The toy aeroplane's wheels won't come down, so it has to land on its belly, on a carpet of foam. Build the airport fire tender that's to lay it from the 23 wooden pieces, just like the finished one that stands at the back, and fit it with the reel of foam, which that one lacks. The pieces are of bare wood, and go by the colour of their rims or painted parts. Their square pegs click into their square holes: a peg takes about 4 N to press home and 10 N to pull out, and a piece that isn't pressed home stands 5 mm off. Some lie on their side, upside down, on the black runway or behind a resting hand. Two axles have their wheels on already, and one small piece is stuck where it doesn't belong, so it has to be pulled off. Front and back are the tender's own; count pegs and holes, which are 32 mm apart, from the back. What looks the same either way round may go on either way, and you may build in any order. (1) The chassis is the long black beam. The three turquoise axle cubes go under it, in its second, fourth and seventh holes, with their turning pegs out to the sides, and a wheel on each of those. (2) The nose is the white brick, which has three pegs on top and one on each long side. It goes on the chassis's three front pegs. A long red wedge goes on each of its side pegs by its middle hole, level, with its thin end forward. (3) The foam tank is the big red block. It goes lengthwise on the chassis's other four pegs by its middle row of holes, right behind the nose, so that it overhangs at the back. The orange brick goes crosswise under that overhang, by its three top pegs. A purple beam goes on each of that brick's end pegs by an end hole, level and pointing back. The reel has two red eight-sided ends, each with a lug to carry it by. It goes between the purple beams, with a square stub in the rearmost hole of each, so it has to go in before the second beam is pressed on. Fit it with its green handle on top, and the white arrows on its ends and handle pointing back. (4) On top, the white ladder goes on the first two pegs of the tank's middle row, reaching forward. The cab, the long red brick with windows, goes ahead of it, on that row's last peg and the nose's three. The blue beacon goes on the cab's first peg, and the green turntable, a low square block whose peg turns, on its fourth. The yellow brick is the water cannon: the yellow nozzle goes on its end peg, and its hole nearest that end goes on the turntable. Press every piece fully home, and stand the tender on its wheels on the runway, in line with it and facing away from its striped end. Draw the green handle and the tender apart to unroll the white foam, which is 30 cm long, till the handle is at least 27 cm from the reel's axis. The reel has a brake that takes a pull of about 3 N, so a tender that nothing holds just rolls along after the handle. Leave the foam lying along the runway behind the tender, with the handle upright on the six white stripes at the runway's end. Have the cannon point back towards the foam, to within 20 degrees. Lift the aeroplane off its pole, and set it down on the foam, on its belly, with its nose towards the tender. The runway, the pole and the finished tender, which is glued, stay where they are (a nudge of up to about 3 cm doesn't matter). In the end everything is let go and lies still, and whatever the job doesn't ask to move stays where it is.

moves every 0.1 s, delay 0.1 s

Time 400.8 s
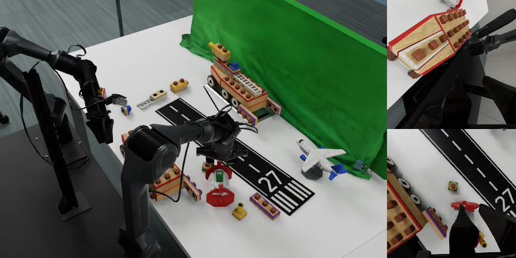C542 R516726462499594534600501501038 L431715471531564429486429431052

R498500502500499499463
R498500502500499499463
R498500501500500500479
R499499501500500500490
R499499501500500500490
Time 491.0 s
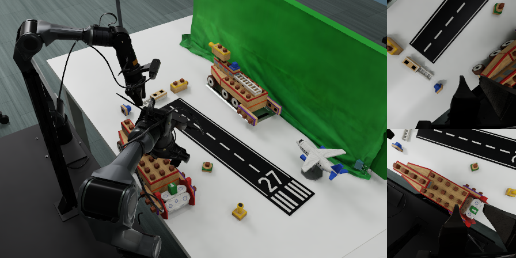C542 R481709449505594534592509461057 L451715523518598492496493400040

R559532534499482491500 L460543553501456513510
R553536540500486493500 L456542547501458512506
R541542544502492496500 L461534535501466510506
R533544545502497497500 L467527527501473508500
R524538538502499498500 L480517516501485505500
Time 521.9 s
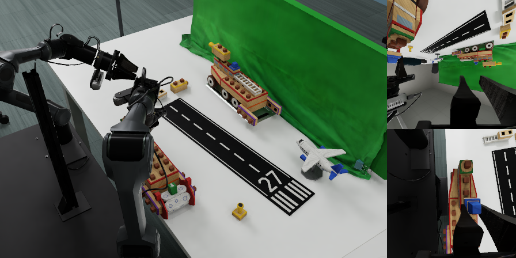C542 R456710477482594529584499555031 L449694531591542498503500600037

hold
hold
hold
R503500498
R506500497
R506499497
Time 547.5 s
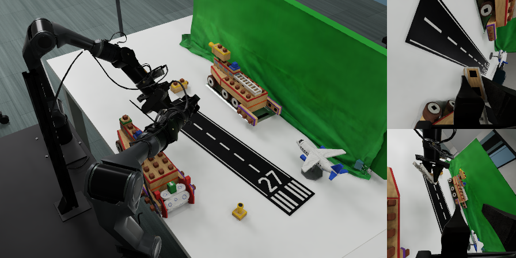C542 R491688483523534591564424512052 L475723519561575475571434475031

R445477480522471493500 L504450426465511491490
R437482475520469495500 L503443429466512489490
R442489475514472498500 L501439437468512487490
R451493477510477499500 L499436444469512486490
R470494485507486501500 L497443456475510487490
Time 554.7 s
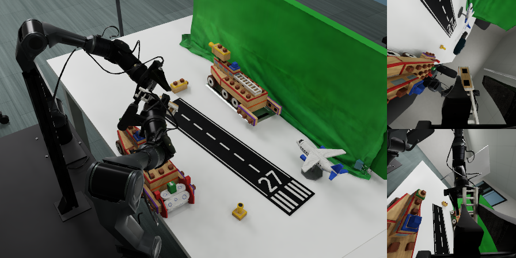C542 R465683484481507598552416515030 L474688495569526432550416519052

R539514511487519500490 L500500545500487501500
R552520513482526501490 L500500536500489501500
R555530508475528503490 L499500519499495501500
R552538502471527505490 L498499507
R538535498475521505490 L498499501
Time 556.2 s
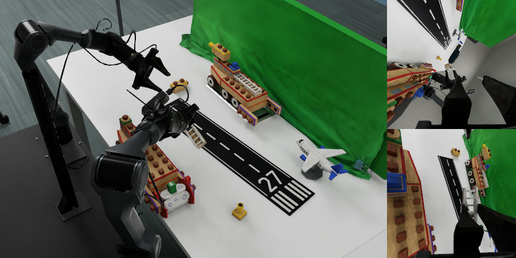C542 R489704479523571567577445532030 L474688511578526443548417527052

R456529461463496523490
R447521460465492524490
R442514460467488525490
R456515475477491517490
R472518489487494510490
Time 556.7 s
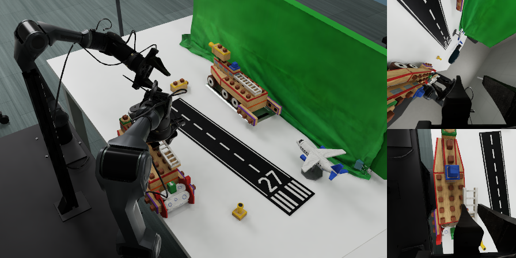C542 R471711465494595529585489552030 L474688511578526443548417527052

R485518499494497505490
R491516501496499503490
R494513500497499502490
R497510498497499501490
R498508497496499501490
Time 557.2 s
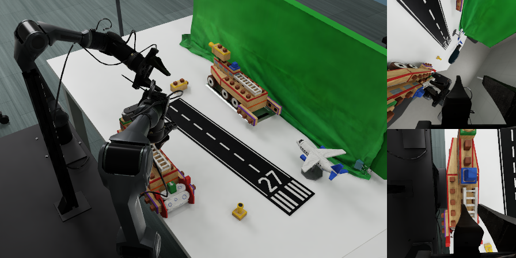C542 R465714464487596524583497555030 L474688511578526443548417527052

R498508497496499501490
R498508496496499501490
R498507496497499501490
R498506497
R499505497
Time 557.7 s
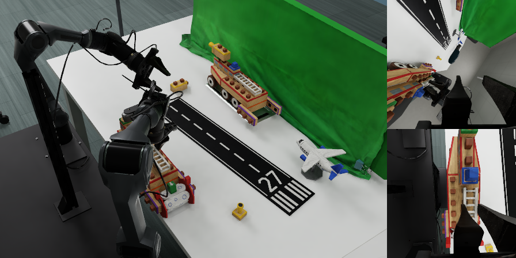C542 R465715464487597523583499555030 L474688511578526443548417527052

R499503498
R500501498
hold
hold
R500493499501499497490
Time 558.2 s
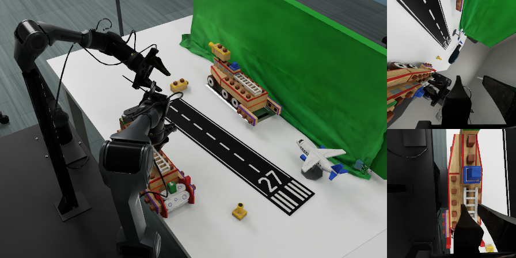C542 R465716464486597522583499556030 L474688511578526443548417527052

R501486499502498495490
R500489500502499496490
R500492503503501498490
R499494504504502499490
R499495505504502499490
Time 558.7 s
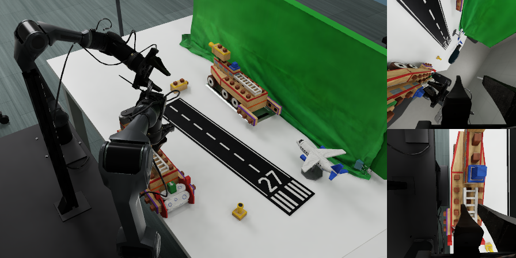C542 R464716463488597519582499558030 L474688511578526443548417527052

R500496506504501499490
R501496505503501499490
R502496504503501499490
R502496503503501499490
R502496503503501499490
R503496504503501499490
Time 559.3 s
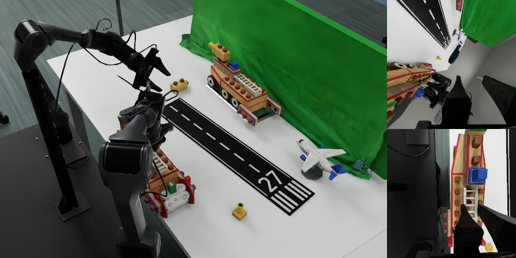C542 R463716463488597520582498557030 L474688511578526443548417527052

R502496503
R502497502
R501497501
hold
hold
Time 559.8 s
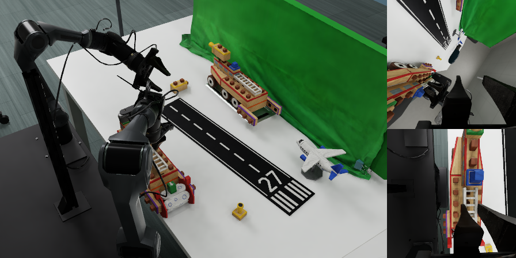C542 R463715464488597523582497557030 L474688511578526443548417527052

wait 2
R503498501
R506497501501499498490
R506496502
R503498502
R500501503501500500490
R498502504
R497503504501500501490
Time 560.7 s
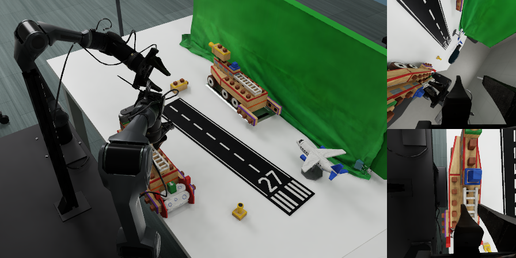C542 R464715464490597523582495557030 L474688511578526443548417527052

R497504502
R497504501
R498504500
R498504500
R498504499
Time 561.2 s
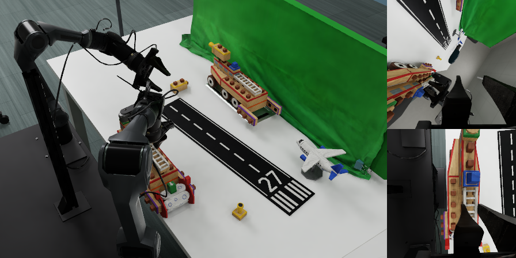C542 R464715465490596525582494557030 L474688511578526443548417527052

R499504499
R499504500
R499503500
R499502500
hold
hold
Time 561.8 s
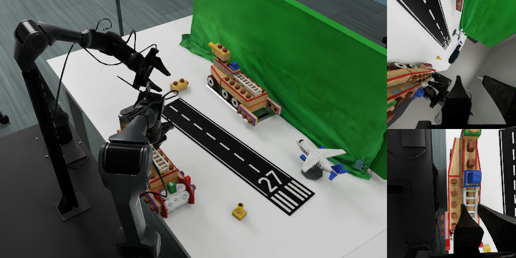C542 R464716465489596524582495557030 L474688511578526443548417527052

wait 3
R503497498
R505493497499500499490
R502496498
R500498500500500500490
R499499501
R499500502500500501490
R498501502
R499501502
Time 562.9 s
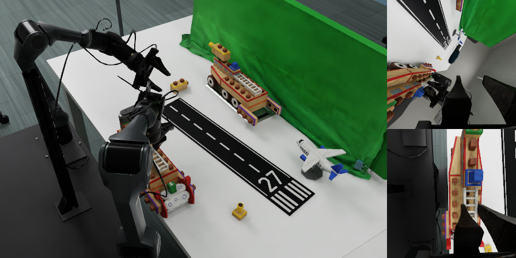C542 R464716464489597523582496557030 L474688511578526443548417527052

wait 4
R503495500501499499490
R506490499502499497490
R504493500501499498490
R502496501501500499490
R500497501
R499498501
R499499501
hold
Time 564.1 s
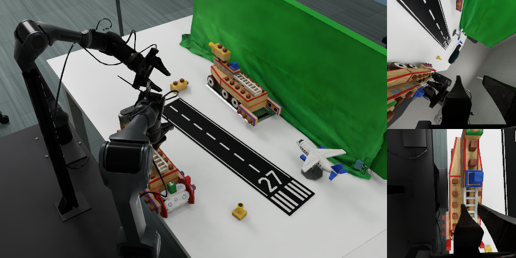C542 R463716465488597523582496557030 L474688511578526443548417527052

hold
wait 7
R501500500
R501502500
R501503500
R500503500
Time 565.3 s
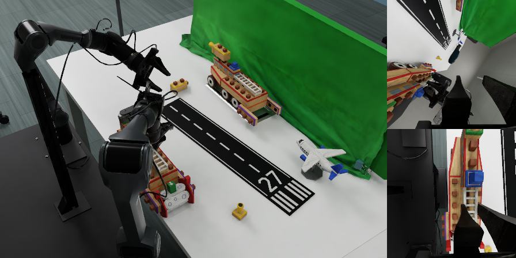C542 R463716465489596524582495557030 L474688511578526443548417527052

R500503499
R500504499
R500504499
R500504499
R500504498
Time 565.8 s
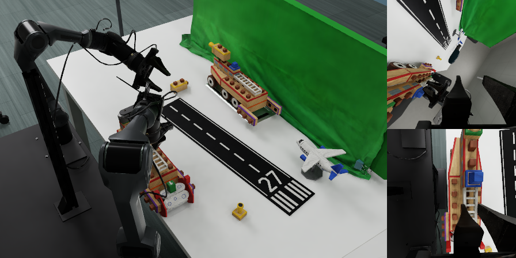C542 R463716466489596525582495556030 L474688511578526443548417527052

R500504497
R500504497
R500503497
R500503497
R500503497
R500503497
R500503498
R500503498
R500502498
R500502498
R500502498
R500502498
R500502498
R500502499
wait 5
R502496498
R504492498
R505489497
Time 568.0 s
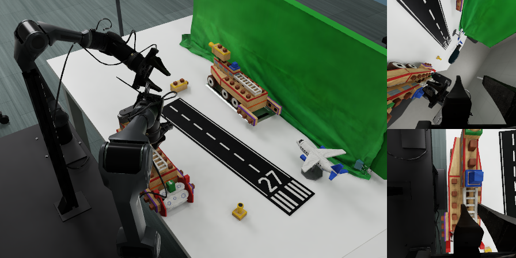C542 R463716466489596525582495556030 L474688511578526443548417527052

R506486498500499499490
R502489502
R498491506503500500490
R497491508504500500490
R497492509504500500490
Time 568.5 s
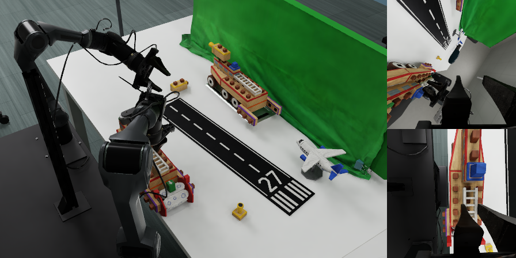C542 R464717463489597521582497557030 L474688511578526443548417527052

R497493508504500500490
R497493508504500500490
R497493508504500500490
R498493508504500500490
R498493508504500500490
R498493508504500500490
R498493508504500500490
R498494507504500500490
R499494506
R500495504
R501495503
R501496502
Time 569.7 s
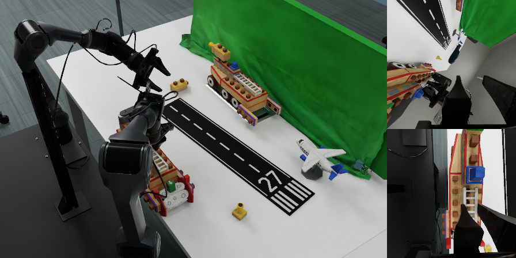C542 R463716465489597523582496557030 L474688511578526443548417527052

R500497501
hold
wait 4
R502496501
R505493502501500499490
R502496502
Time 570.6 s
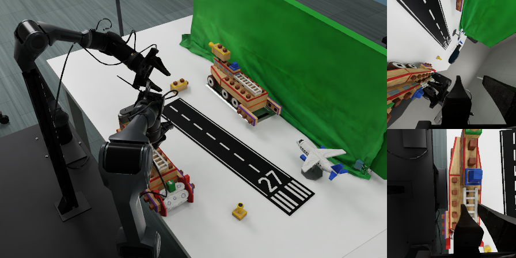C542 R463715466489596525582495557030 L474688511578526443548417527052

R499502500499500501490
R498505499
R498505499
R498507499
R498507499
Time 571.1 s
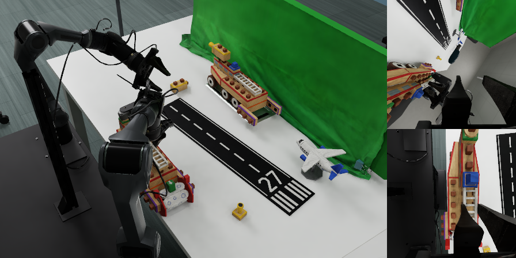C542 R463714466488596526582495557030 L474688511578526443548417527052

R499506499
R499506499
R499506499
R499507499
R499506499
R500506499
R500504499
R500502499
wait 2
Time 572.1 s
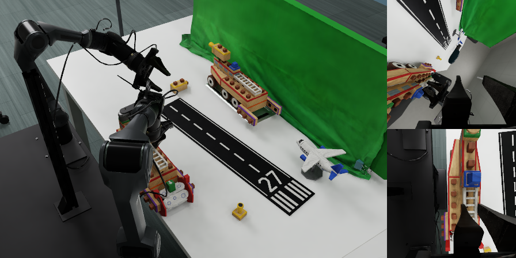C542 R463715466488596525582495557030 L474688511578526443548417527052

hold
R503497498
R505494496500499499490
R502497497
R500499498500500500490
R499500499
R498501499
R498501500501501501490
hold
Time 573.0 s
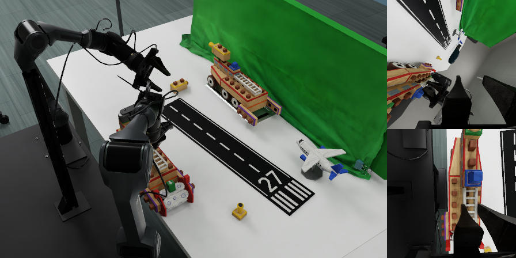C542 R463716466488596524582496557030 L474688511578526443548417527052

hold
hold
R501498500
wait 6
R503494499500499499490
R506490498500498498490
R504493499
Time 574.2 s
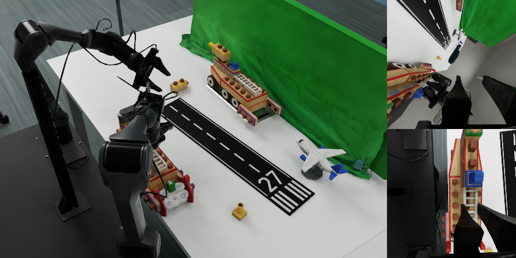C542 R463716466487596525582496557030 L474688511578526443548417527052

R502497500
R500500501500500499490
R499501502
R500502502500500500490
R500502502
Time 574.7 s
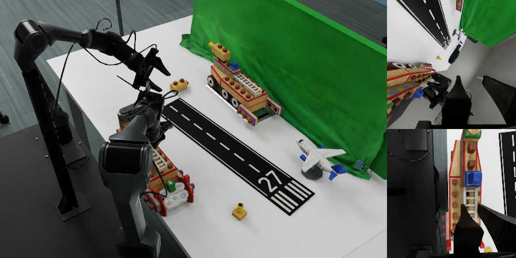C542 R462715466487596525582496557030 L474688511578526443548417527052

R501502501
R501502501
R501502501
R501502501
R501502501
R501502501
R501502501
R501502501
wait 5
R500501499
R500503499
R500504499
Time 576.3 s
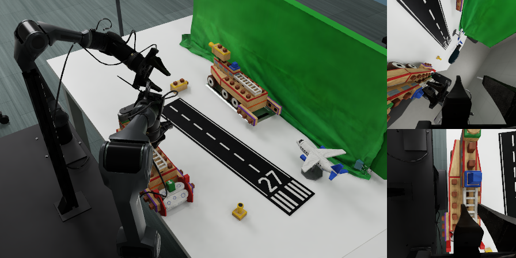C542 R463716466488596526582496557030 L474688511578526443548417527052

R500504499
R500503499
R500504499
R500504499
R500504499
R500504499
R499504499
R500503499
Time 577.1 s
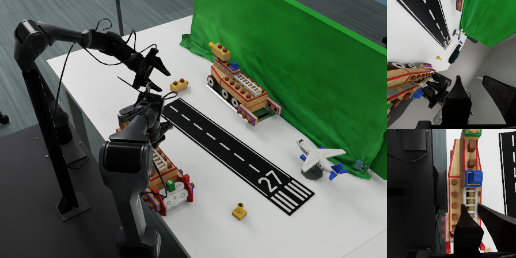C542 R462716467488596526582495557030 L474688511578526443548417527052

R500503498
R500503497
R501503497
R501503497
R500503497
R500503497
R501503497
R501503497
R502498496
R504492496498500499490
R505489495
R507486496499499498490
R503489499500500499490
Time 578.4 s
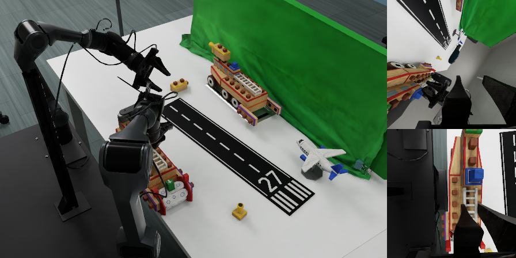C542 R463716466488596525582496557030 L474688511578526443548417527052

R499491503
R498491506503501501490
R497492506503501501490
R496493507503501501490
R497493506503501501490
R498493506503501501490
R498493506503501501490
R497493506503501501490
R497493506503501501490
R498493506503501501490
R499494505
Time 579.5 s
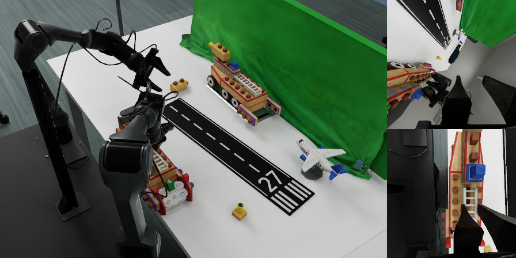C542 R463717465488597523582496558030 L474688511578526443548417527052

R499494504
R499495503
R500497501
R500498500
hold
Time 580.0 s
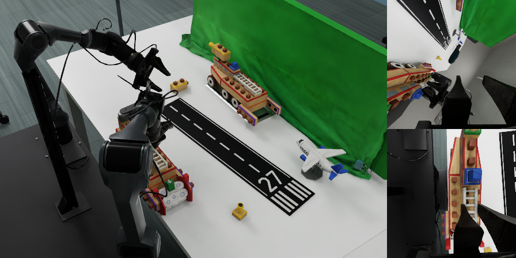C542 R463715466488596525582496557030 L474688511578526443548417527052

hold
R501497500501499499490
R503495500501498498490
R501497501
R498501501501499500490
R497503500
R498504500
R498505499
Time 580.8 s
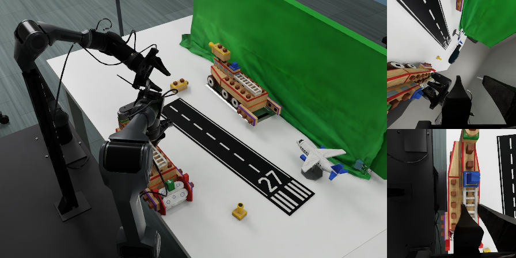C542 R462715467488596527582495557030 L474688511578526443548417527052

R498505498
R498505498
R499505497
R499505497
R499505497
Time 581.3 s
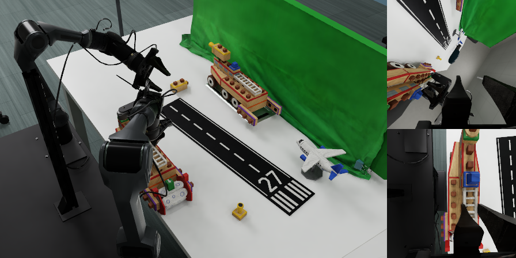C542 R462715468488595527582494558030 L474688511578526443548417527052

R499504498
R500503498
hold
hold
hold
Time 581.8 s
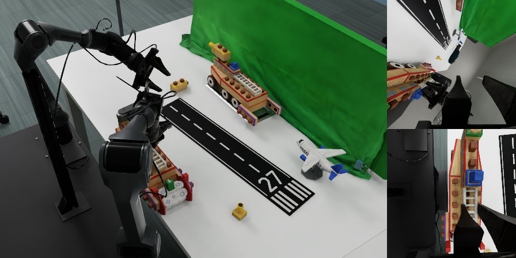C542 R462716467487596526581495558030 L474688511578526443548417527052

hold
R503496500
R506492499499500499490
R503495499
R500498500499500500490
R499500501
R499501502500501500490
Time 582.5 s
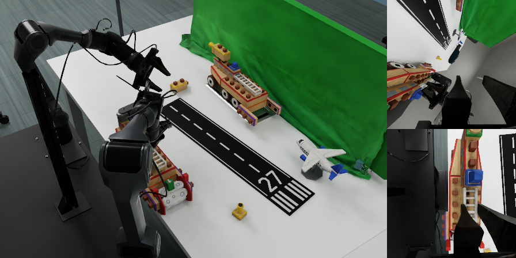C542 R462715467487596526582495558030 L474688511578526443548417527052

R498502502
R499502502
R500502501
R501502500
R501502500
R501502500
R501502500
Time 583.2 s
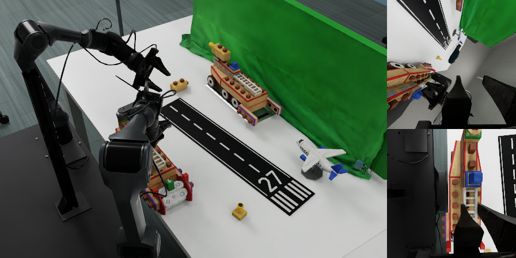C542 R461715467487596526582495557030 L474688511578526443548417527052

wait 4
R500502500
R500503500
R500504500
R500504500
R500503500
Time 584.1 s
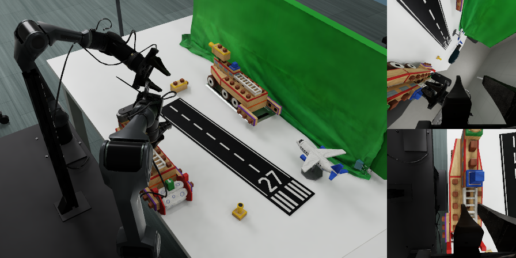C542 R462717467487596526582495557030 L474688511578526443548417527052

R500502500
hold
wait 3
R500503500
R500504500
R500506499499500501490
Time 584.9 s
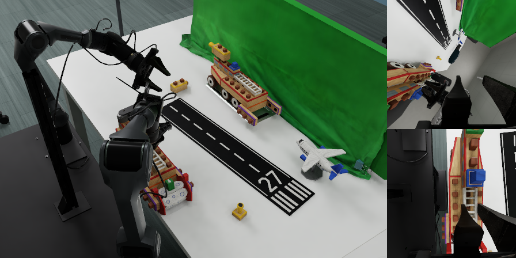C542 R462718467488596526582495557030 L474688511578526443548417527052

R500507498
R499509498497499501490
R499510497496499501490
R499512496496499501490
R499514496495499501490
R499516495494499501490
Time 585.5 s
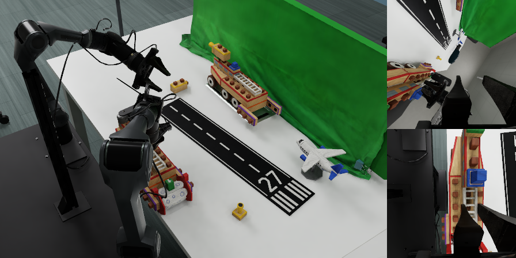C542 R461718467487596526582495557030 L474688511578526443548417527052

R499518494493500501490
R499518493493500501490
R499517492493499501490
R500517491493499501490
R500517491493499500490
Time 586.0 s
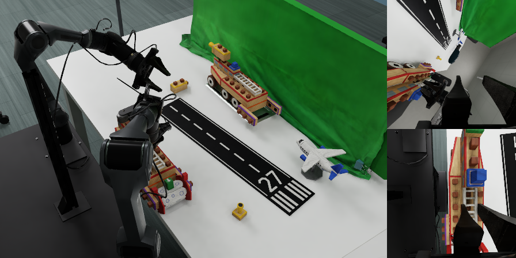C542 R461718468486595527582496557030 L474688511578526443548417527052

R500517491492499500490
R500517491492499500490
R500516491493499501490
R500516491493499501490
R500516491493499500490
R500517491492499500490
R500517491492499500490
R500516491493500501490
R500516491493500500490
R500516491493499500490
R500517491493499501490
R500517491493499501490
R500517491493499501490
R501516490494499502490
R501515490496499503490
R501515490496499502490
R501515490495499501490
R501514490495500501490
R500514490495500501490
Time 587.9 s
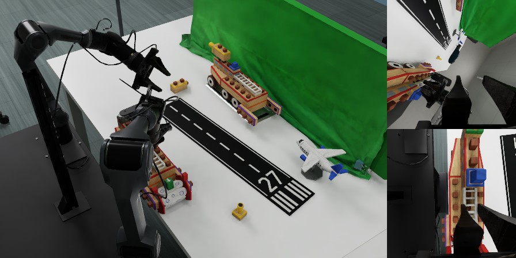C542 R461719468484595528582497557030 L474688511578526443548417527052

R501515490494499500490
R501514490494499500490
R500515490493499499490
R500516491491499498490
R499517491489500498490
R500517492488500497490
R502517491489500497490
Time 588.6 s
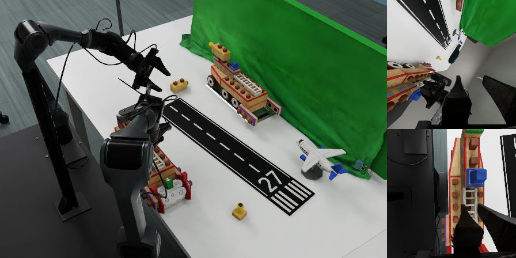C542 R460719469485595527582497557030 L474688511578526443548417527052

R502517488490499498490
R503517487491499498490
R503517487491499499490
R503517487491499499490
R503517487491499499490
R503518486492499500490
R503518486493499501490
R503516486494499501490
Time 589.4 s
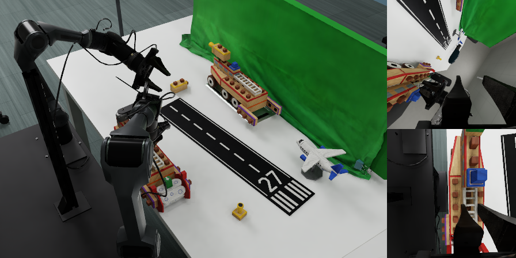C542 R460719470486596526582496557030 L474688511578526443548417527052

R503513487495499500490
R503513487494499500490
R503513488494499500490
R502514488494499500490
R502514487493499500490
